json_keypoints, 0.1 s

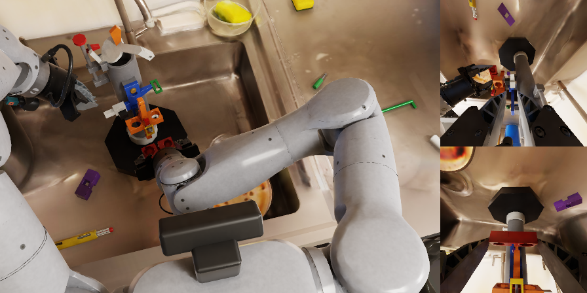R 402 62 167, 70 19 -69, -25 97 1, 73. L 464 165 325, 12 -47 -87, 97 25 0, 18. Camera -71 19 1115, 43 -9 -90, -21 -98 0
{"right": {"points": [317.7, 38.6, 248.8, 413.8, 16.8, 165.9, 390.3, 106.8, 167.2]}, "left": {"points": [449.2, 221.6, 429.8, 482.2, 170.1, 324.8, 445.6, 160.5, 324.8]}}

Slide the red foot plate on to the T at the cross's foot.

{"right": {"points": [316.5, 44.4, 250.3, 408.2, 42.2, 168.7, 394.7, 92.3, 168.7]}, "left": {"points": [449.2, 221.4, 429.5, 482.3, 169.9, 324.6, 445.4, 160.3, 324.6]}}
